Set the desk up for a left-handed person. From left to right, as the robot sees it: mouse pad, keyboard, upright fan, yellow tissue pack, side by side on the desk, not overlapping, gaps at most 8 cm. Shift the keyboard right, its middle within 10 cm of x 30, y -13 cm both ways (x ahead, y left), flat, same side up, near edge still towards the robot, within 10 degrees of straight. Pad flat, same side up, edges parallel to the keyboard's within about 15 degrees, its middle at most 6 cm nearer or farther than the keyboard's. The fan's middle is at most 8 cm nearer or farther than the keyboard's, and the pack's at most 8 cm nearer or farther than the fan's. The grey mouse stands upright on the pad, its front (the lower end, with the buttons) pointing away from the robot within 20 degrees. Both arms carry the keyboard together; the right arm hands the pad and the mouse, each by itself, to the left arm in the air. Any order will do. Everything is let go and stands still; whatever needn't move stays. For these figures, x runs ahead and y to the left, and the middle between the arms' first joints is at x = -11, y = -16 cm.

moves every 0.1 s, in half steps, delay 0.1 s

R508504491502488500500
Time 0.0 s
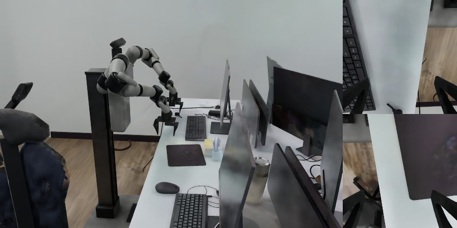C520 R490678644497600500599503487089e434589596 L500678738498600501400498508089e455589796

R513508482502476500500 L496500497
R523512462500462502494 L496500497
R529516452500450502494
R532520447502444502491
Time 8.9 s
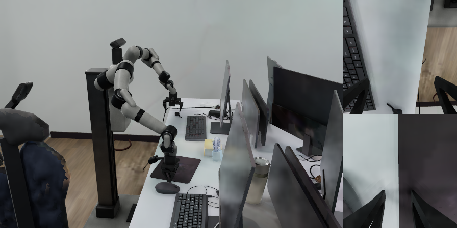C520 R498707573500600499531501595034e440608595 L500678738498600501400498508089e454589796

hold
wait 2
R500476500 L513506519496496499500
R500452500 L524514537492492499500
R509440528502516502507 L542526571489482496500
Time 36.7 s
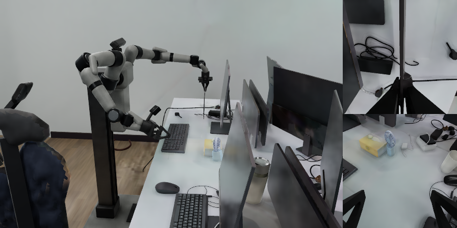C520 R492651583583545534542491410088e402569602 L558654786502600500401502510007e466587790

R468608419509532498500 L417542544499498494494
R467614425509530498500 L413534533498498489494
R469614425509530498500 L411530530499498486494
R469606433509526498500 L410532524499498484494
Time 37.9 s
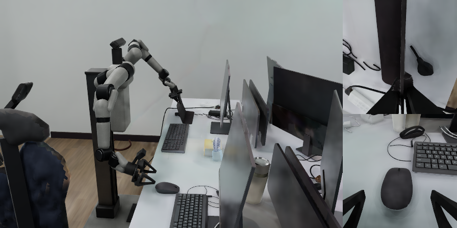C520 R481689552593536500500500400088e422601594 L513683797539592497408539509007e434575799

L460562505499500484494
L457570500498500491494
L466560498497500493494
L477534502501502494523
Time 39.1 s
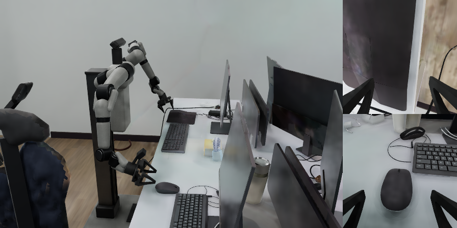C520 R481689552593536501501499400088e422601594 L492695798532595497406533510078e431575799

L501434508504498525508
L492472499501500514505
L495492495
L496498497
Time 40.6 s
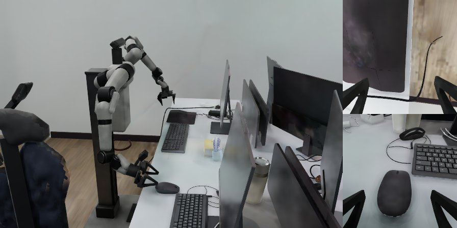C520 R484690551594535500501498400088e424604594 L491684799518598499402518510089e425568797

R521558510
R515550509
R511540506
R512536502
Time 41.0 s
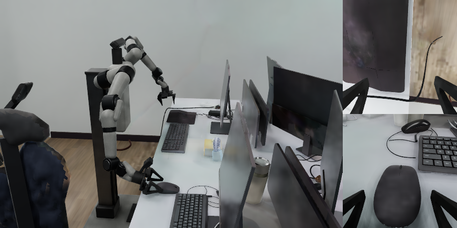C520 R490701553594534500501498400088e427615596 L491684799518598499402518510089e425568797

R505526505504502503492
R499516506504502503492
R495508503502500502485
R495508503502500502485
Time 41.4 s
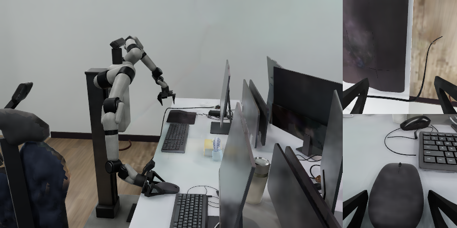C520 R491704552594534500500499400078e429619597 L491684799518598499402518510089e425568797

R495508503502500502485
R495508505502500502485
R495506503502500502485
R496504501502500500485
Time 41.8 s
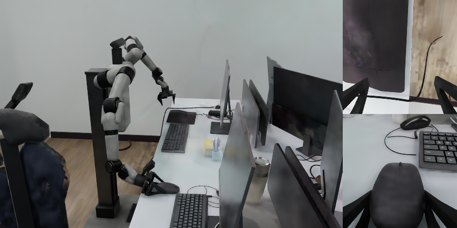C520 R491704552594534500500499400064e429619597 L491684799518598499402518510089e425568797

R498504502502500500492
R495506503502500502492
R496506501500500502492
R498504502
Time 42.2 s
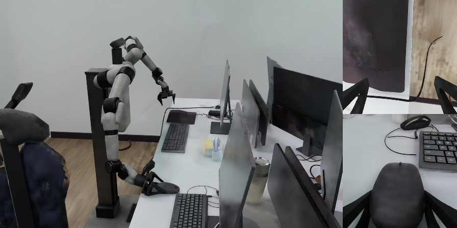C520 R491704552594534500500499400064e428618597 L491684799518598499402518510089e425568797

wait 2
R498478500 L503498492498500502500
R498454500 L505496483494500501500
R506422503 L512494468489500502500
R513394496497498495490 L513494460489500502500
R527394529493488495490 L520492447487502504500
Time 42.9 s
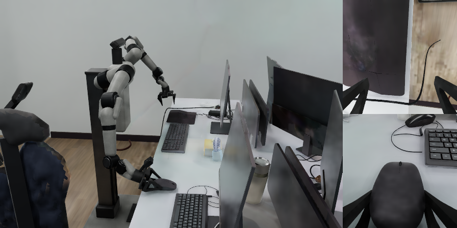C520 R488699556592538502502502400064e426609595 L492683796516599495402516510089e426568797

R527416562490478498490 L519494438485502505500
R531446599492468501490 L524492433481502505500
R538462617491464502490 L521490429481502505500
R541464619490464500490 L523490429481502505500
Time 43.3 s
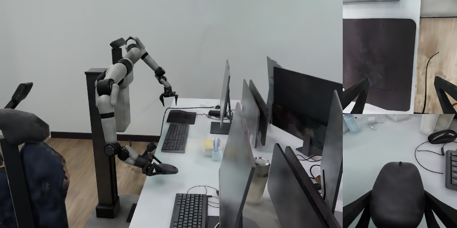C520 R490688569590542514516498401064e424596594 L495682786513598486401514509089e427569798

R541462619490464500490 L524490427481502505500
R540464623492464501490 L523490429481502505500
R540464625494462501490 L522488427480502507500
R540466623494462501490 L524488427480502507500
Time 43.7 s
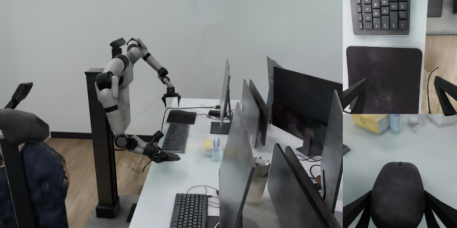C520 R494685598579549537545495411060e423587596 L500680771508596472401511508089e431572799

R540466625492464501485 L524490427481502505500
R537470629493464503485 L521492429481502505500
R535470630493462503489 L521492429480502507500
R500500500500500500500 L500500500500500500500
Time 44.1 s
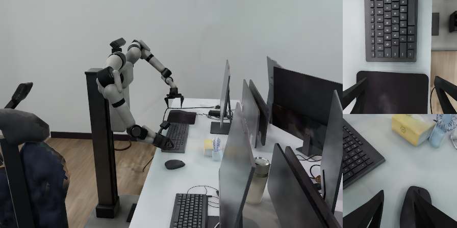C520 R499683621566555551564494424038e425583597 L504677759505592461401509508089e435575799

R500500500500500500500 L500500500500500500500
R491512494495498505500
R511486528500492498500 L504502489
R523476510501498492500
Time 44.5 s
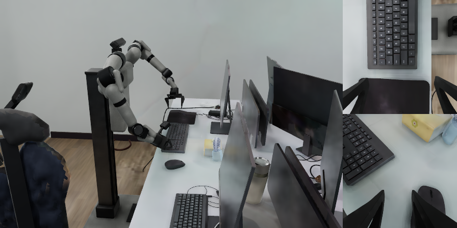C520 R497685626560560554569496428036e425582598 L504676755503590457401508510089e437575799

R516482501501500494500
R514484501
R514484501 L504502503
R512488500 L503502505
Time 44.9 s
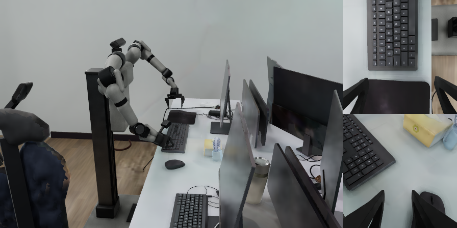C520 R498684627560559555570496428036e426582598 L504676754503590457401508510089e437576799

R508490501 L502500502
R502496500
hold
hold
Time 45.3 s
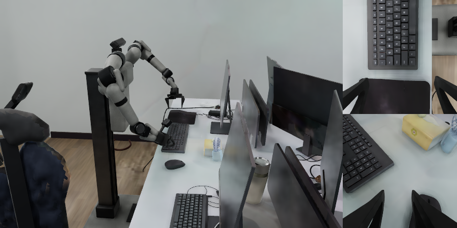C520 R499683627561558555570495428036e426582598 L504677754503590457401508509089e437576799

hold
R497502483505504495509
R494506466508508491509
R483518436512516490526
R474526420519520487521
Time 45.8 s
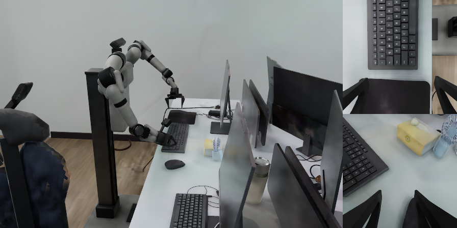C520 R501681623566550555567493426049e426584597 L504677754503590457401508509089e437576799

R472528418519522487528
R471528426516520489519
R477524447514514492518
R483520460509510496509
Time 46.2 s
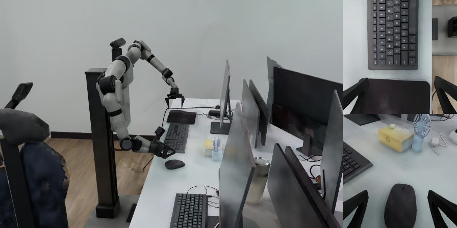C520 R498683608579535550555496417082e426593596 L504677754503590457401508509089e437576799

R488514486504504499505
R492510497
R496506499
R496504499
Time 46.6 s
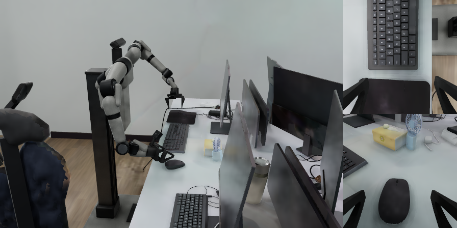C520 R496685604581533549552497415088e426596595 L504677754503590457401508509089e437576799

R498504500
R498504500
R498504500
R498504500
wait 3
R489522506502508502500
R481544513503516507500
R492566521503514507500
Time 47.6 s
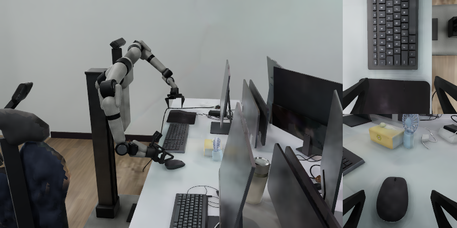C520 R496686603582533546550497413088e427597595 L504677754503590457401508509089e437576799

R504578525501506504500
R512566523
R517544517
R518532513
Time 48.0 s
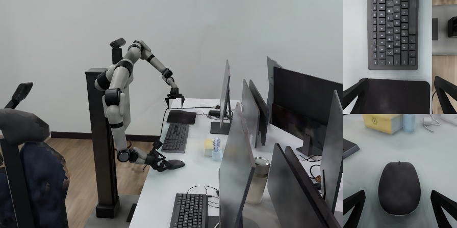C520 R496701607584536541544500410088e431608597 L504677754503590457401508509089e437576799

R517530509
R509518508502500500492
R502506509502500500492
R501500504502500500485
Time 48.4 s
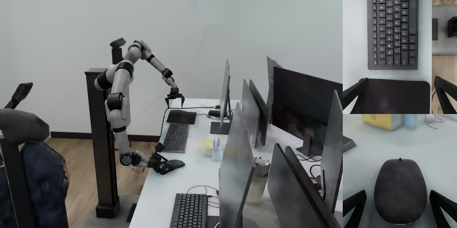C520 R498705609584535542545499410083e433613598 L504677754503590457401508509089e437576799

R502500502500500500485
R502500502500500500485
R502498502500500500485
R500498502500500500485
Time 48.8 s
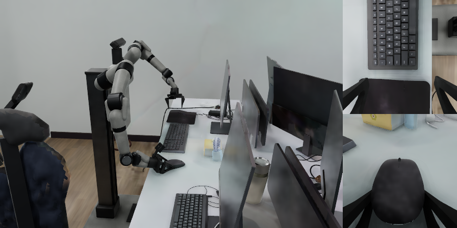C520 R498705609584535542544500410063e433613598 L504677754503590457401508509089e437576799

R500500500500500500485
R502500500500500500492
R500500502500500500492
R498500500500500500492
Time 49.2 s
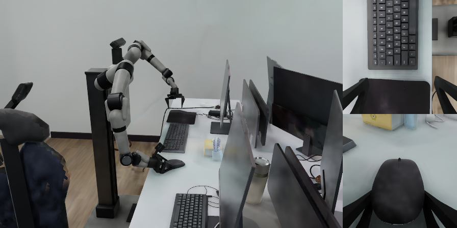C520 R498705609584535542544500410063e433613598 L504677754503590457401508509089e437576799

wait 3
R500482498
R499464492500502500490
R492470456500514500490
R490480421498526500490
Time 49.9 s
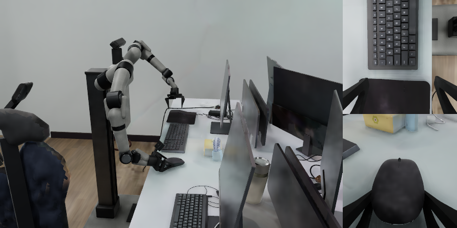C520 R498702608584535541543501410063e432610597 L504677754503590457401508509089e437576799

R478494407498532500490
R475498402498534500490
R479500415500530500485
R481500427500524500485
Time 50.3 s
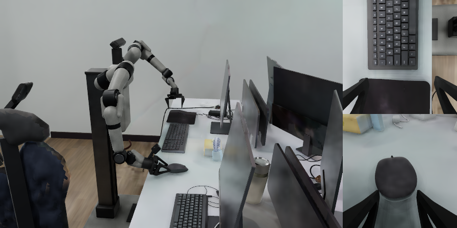C520 R495700590591535520522500402049e428608596 L504677754503590457401508509089e437576799

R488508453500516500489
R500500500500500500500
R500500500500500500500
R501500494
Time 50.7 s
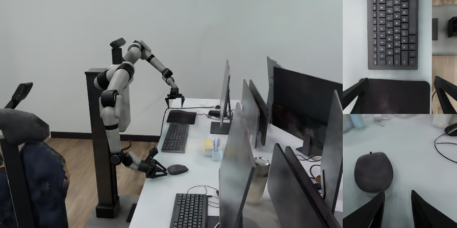C520 R493701583593535512513500401035e427609595 L504677754503590457401508509089e437576799

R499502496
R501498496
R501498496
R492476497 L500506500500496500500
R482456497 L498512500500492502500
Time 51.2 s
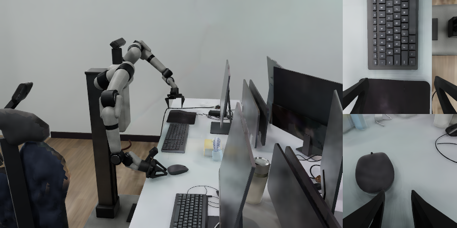C520 R493701583593535512513501401035e426607595 L505677754503590457401508509089e437576799

R473434505495496503500 L498520502502488502500
R471422513493492507500 L496526499502486502500
R485444558487476518515 L492534499501484504500
R497472593477464528515 L488538498501480504500
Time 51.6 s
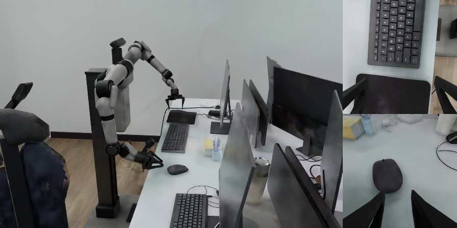C520 R487690587590541516518499402038e422595594 L505680756506591459400507500089e438577800

R509486618476458532521 L491544496501478504500
R514486623476456532514 L489546496501476506500
R513492618474454532518 L489546494501476506500
R509502616474456532512 L488546498501476506500
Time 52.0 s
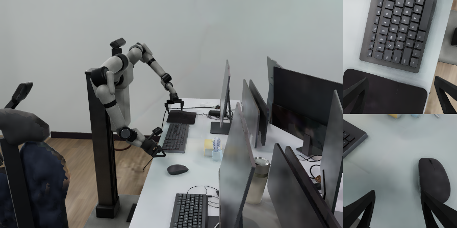C520 R487689612569565532548492413064e418582597 L504687756510592461401504484089e440580800

R511516620476456532514 L488540498501480504500
R512526632479452535509 L489538502503482505500
R510532622482454533511 L491532504503484505500
R514530610483458527507 L493528503502486502500
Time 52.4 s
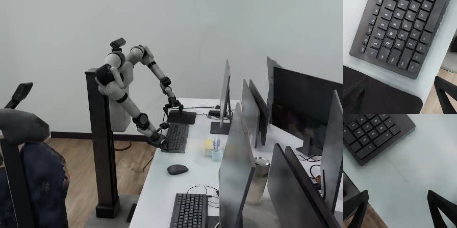C520 R488694634538586535574495432081e425580598 L503694755513592463404502470089e443584800

R513522584486470520507 L493524505502490502500
R507514562491478515500 L491520504502492502500
R501506531497490508500 L493512503
R502500511e502508498 L495508503
